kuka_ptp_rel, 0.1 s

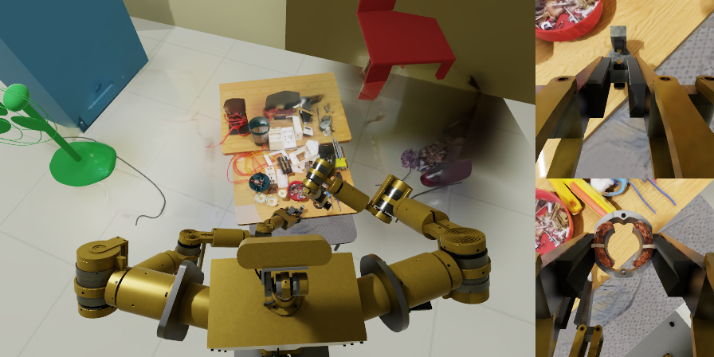R joints -48 86 46 -81 10 112 93, 436 -204 129, 26 -22 -94, -64 -77 0, 46. L joints 46 105 6 -44 -11 44 -68, 431 -111 35, 48 -42 -77, -67 -74 -1, 14. Camera -156 23 1404, 50 0 -87, -4 -100 -2

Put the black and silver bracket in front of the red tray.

R: GRIP(36.0)
L: PTP_REL {A1 0.00, A2 0.06, A3 0.05, A4 0.25, A5 -0.06, A6 -0.19, A7 0.02}
L: GRIP(7.5)
